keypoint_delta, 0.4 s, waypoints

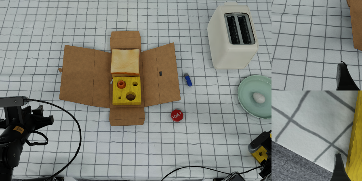R 453 841 77, 7 99 -12, 81 1 59, 36. L -305 665 223, -5 70 71, 100 0 7, 28. Camera 857, 0 92 39, 100 0 0

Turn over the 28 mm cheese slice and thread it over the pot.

R500501500530501522472500480 L501499500503501501494500500
